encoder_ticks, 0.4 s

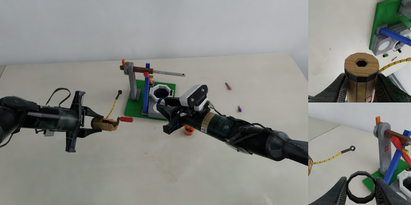R joints 33 90 -38 -30 -32 33, 328 -22 218, 63 72 -29, 70 -69 -19, 35. L joints 12 88 -48 -56 57 -32, 299 181 175, 25 -64 -72, 87 -17 46, 35. Camera -2 27 714, 56 -3 -83, -5 -100 0
2429,3074,1621,1708,1684,2419,35,2182,3055,1504,1416,2693,1686,35

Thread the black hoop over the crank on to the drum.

2480,3048,1679,1674,1520,2435,24,2183,3055,1504,1416,2693,1687,24
